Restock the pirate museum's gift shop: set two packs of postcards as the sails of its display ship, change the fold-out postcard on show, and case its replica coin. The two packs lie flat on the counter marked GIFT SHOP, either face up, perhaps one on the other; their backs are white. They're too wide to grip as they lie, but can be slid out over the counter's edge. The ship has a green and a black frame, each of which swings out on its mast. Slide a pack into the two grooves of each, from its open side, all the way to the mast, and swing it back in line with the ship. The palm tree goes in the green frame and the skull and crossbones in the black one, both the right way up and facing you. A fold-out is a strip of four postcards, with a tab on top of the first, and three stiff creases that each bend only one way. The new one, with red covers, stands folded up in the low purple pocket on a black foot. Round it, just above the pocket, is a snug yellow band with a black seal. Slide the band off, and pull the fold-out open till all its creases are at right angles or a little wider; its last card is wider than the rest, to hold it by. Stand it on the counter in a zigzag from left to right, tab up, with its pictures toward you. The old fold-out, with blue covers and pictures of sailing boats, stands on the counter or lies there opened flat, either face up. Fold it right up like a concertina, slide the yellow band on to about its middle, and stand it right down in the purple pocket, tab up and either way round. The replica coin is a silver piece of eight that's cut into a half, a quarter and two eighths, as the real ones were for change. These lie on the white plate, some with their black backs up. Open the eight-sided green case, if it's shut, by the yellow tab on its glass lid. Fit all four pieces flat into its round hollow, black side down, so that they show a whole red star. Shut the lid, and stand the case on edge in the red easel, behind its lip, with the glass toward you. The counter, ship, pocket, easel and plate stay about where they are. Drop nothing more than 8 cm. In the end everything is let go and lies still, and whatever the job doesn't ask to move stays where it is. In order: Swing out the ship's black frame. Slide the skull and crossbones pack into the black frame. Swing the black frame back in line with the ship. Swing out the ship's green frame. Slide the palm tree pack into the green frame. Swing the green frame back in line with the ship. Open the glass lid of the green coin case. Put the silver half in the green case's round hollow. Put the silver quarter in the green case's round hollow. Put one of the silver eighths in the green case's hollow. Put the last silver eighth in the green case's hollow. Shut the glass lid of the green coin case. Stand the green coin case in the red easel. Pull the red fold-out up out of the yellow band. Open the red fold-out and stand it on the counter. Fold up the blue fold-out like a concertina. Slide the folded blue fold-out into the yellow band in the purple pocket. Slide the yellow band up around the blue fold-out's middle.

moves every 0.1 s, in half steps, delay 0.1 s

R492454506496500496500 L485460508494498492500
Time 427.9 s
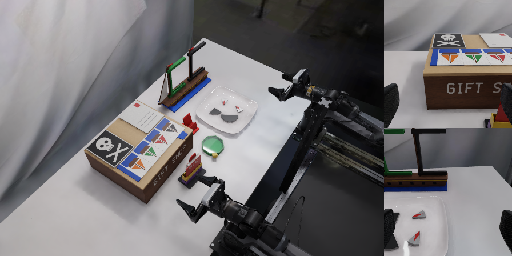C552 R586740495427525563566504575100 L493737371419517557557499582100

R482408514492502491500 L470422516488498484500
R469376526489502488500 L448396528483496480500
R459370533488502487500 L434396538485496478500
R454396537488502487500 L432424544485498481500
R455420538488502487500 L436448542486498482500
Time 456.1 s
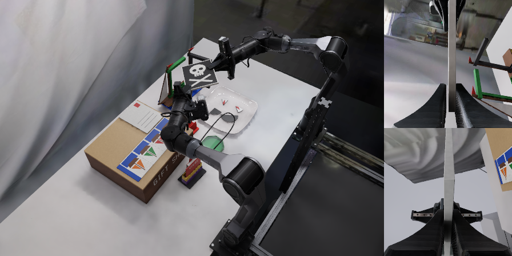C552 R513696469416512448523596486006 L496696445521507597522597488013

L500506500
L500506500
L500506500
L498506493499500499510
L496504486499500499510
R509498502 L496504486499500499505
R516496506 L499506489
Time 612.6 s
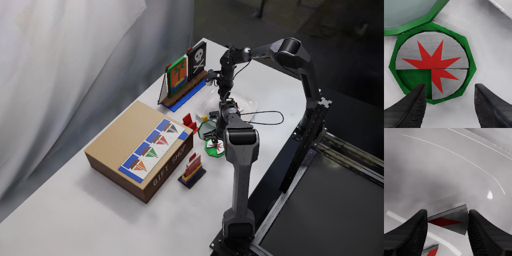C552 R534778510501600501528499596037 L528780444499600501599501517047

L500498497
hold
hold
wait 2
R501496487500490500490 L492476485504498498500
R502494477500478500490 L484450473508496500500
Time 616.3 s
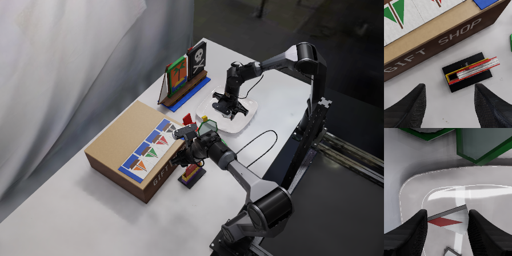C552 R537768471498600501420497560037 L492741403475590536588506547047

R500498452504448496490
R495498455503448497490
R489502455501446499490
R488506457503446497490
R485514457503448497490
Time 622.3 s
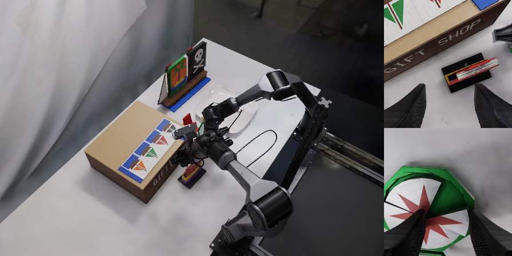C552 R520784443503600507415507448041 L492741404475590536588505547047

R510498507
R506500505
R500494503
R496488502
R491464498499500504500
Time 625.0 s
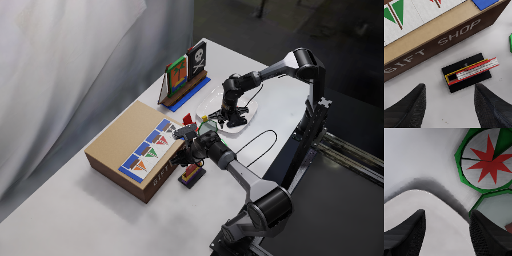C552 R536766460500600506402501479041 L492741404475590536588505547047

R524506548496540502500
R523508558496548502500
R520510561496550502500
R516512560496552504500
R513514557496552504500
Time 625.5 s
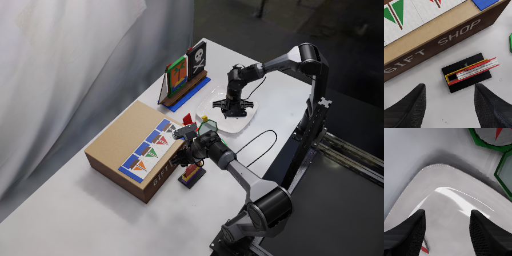C552 R541766471501600505400501507041 L492741404475590536588505547047

R514516556496552504507
R514518556495552503507
R517520553496552502507
R518522551496552502500
R523528550496552502500
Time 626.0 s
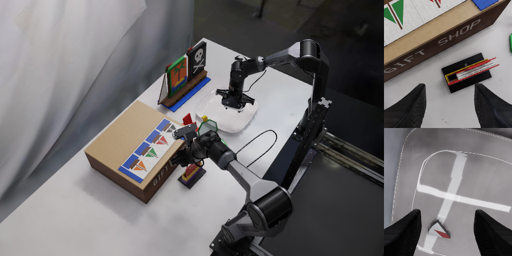C552 R544768483501600504409499541050 L492741404475590536588505547047

R525532550496552502500
R525532544496550502500
R522532538496544502500
R519530530496536502500
R514524518497524500500
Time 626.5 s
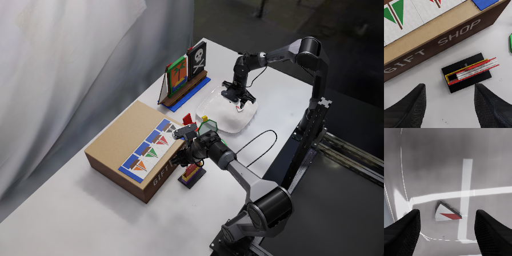C552 R548772493501600503426498567051 L492741404475590536588505547047

R512522513497522500500
R511522512496520499500
R512524513496520499500
R512524513496520499500
R512524513497520500500
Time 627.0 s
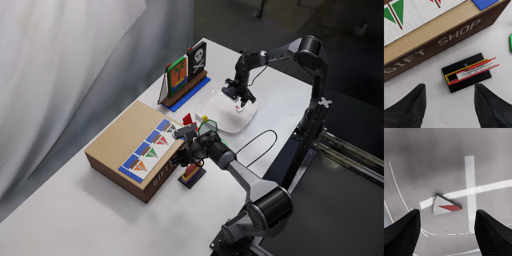C552 R550773496501600503435498576051 L492741404475590536588505547047

R511522512497518500500
R510520509497516500500
R506518505496512499500
R504518501496508499500
R504516498496506499500
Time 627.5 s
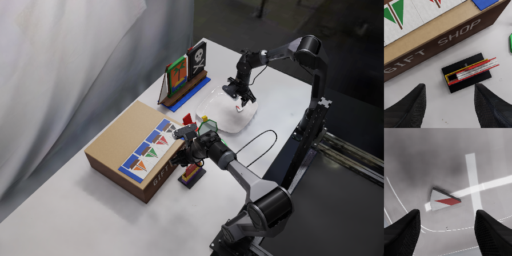C552 R551775499501600503441498580051 L492741404475590536588505547047

R501514499499506499500
R501514499
R501514499
R501512499
R501508499
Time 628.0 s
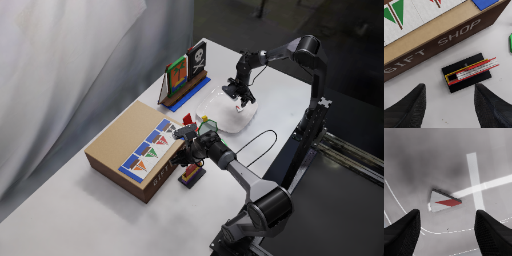C552 R551776499501600502442499582051 L492741404475590536588505547047

R501504499
hold
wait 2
R500518500499500501500
R500536500497502503500
R499538501
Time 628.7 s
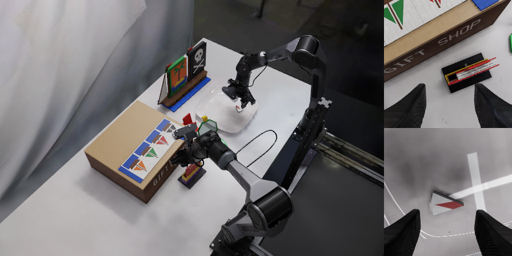C552 R552778498501600502443499582051 L492741404475590536588505547047

R499532501
R497526503
R499526501
R499520501
R499512501
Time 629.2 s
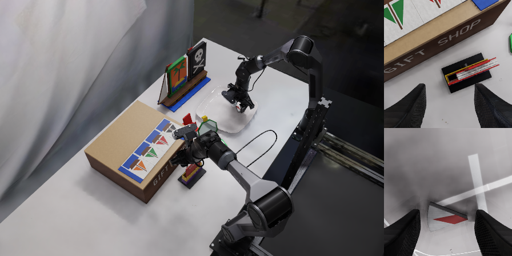C552 R552785498500600501445500583051 L492741404475590536588505547047

hold
hold
R500500500501498501484
R500500500501498501484
R500498500501498501493
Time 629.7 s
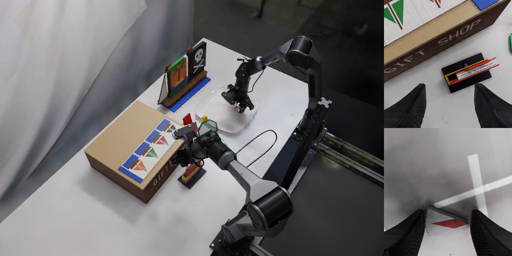C552 R551786498500600501445499583040 L492741404475590536588505547047

hold
hold
hold
R500498500500500500487
R500498500500500500487
R500498500500500500488
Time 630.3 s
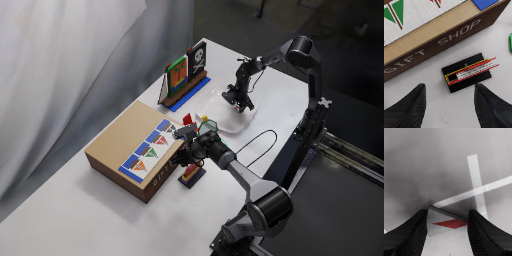C552 R551786498500600501445499583037 L492741404475590536588505547047

R500498500500500500489
R500498500500500500489
R500494500
R500488500
R500464500
R500444500
R500452500
R497472503
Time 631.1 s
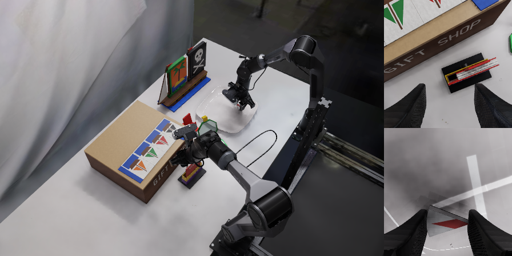C552 R552781498499600501444498583037 L492741404475590536588505547047

R497488503
R495492503
R495492503
R495492503
R496494504
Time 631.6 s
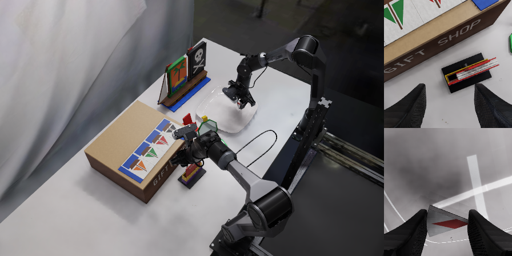C552 R552779498499600501444499583037 L492741404475590536588505547047

R497496503
hold
hold
hold
R489492474500508500490
R476484449500518500490
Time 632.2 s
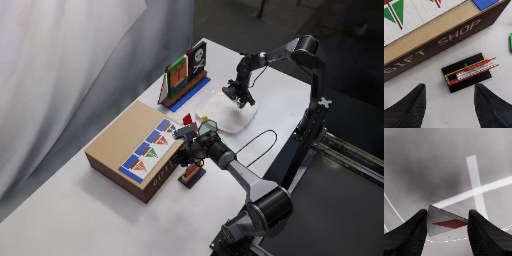C552 R551778498499600501445498583037 L492741404475590536588505547047

R468478428500524500490
R474484442500518500490
R475488440500520500490
R472488435500522500490
R467488425500528500490
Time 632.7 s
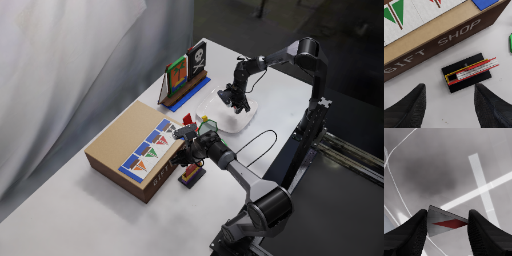C552 R545775486499600501457498590037 L492741404475590536588505547047

R474490442500522500490
R475494440500522500490
R474496433501524499490
R470498422501530499490
R478502440500522497490
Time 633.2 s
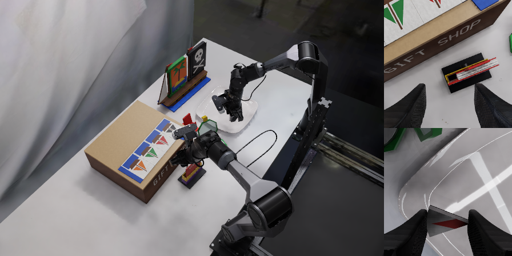C552 R539772473498600502473498596037 L492741404475590536588505547047

R480508442500524497490
R475510435501526496490
R469510424501530496490
R478510443501522496490
R477516445500522497490
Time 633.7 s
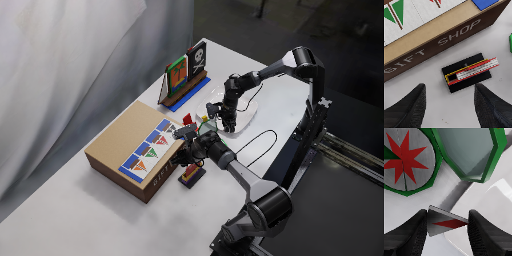C552 R532771459498600502491498600037 L492741404475590536588505547047

R474520439503526497490
R469524432503530497490
R479520449503522497490
R482526463500518497490
R484532473501516496490
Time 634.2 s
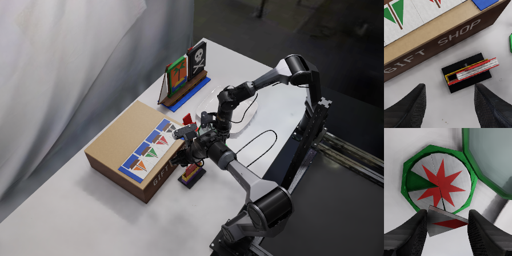C552 R526773447499600502508498600037 L492741404475590536588505547047

R483534474503514497490
R486532474503512497490
R489528477501510499490
R491524484501508499490
R491522486501506499490
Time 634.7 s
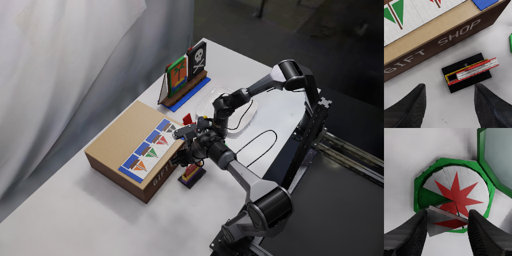C552 R523777443500600502518498598037 L492741404475590536588505547047

R491522486501506499490
R492520485501506499490
R492520485501506499490
R495518488
R500514492
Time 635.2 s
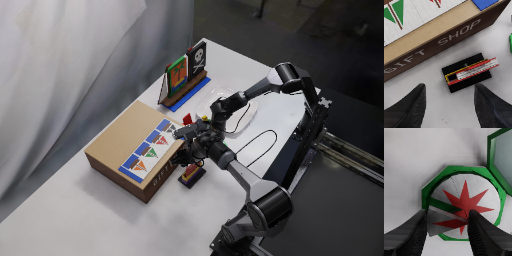C552 R521780441500600502523498597037 L492741404475590536588505547047

R501512496
R503512497
R503512497
R503512497
R501510499
R500506500
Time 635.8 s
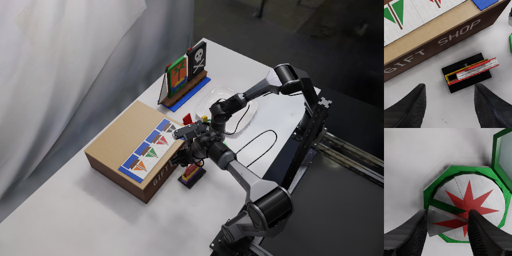C552 R521781440501600503523497597037 L492741404475590536588505547047

hold
hold
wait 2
R498504493507502498490
R496510486513504498490
R495512488513502498490
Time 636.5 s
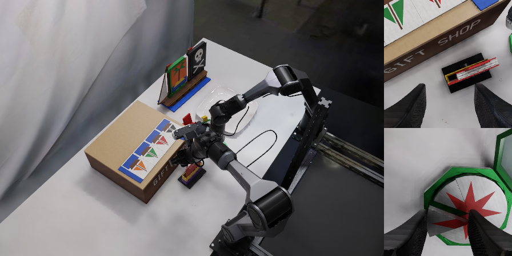C552 R520782440501600505523495597037 L492741404475590536588505547047

R500510494507502498490
R503510500
R502510504
R502508504
R503506503
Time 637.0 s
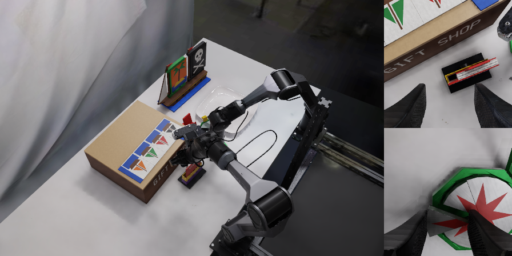C552 R520784438502600509524491597037 L492741404475590536588505547047

R503504503501500499514
R503504503
R503504503501500499495
R502502504499500499486
R503502503499500499493
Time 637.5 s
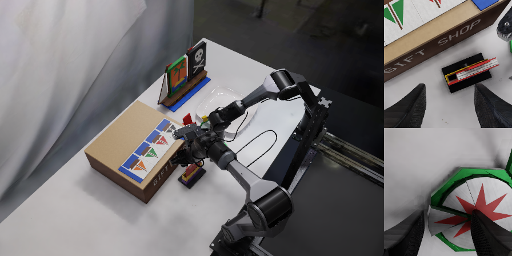C552 R520784438502600510524490597040 L492741404475590536588505547047

hold
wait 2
R501500501500500500507
R501500501500500500507
hold
hold
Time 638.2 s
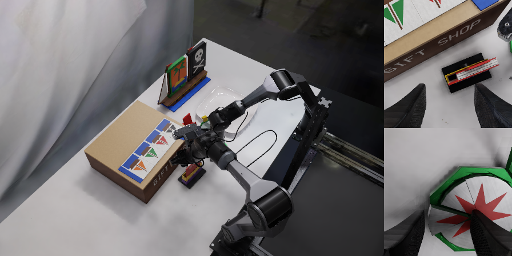C552 R521785438503599510523490597043 L492741404475590536588505547047

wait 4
R500498503508502497500
R502496507518502495500
R501496511517500496500
R502496513511500497500
R502498510
R502498513
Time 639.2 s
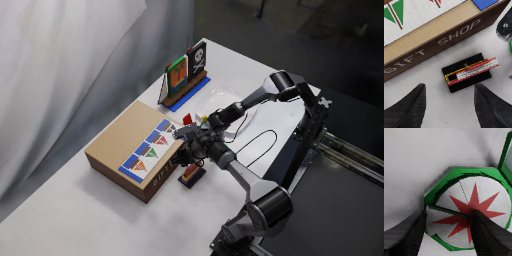C552 R521784439504599515524485596043 L492741404475590536588505547047

R502498515
R502500518
R504500517
R502500515
R500492506503500500500
R499484499501498501500
